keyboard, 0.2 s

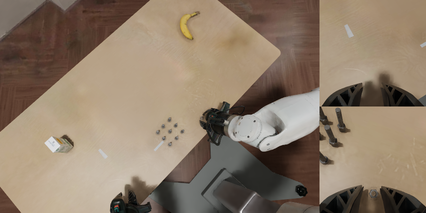R 161 835 147, -43 85 32, 39 -14 91, 21. L -119 760 -114, -15 86 48, 95 0 30, 21. Camera 892, -1 97 23, 100 1 0

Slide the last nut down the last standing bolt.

R> d3 f9 w4 k5 e11 j3
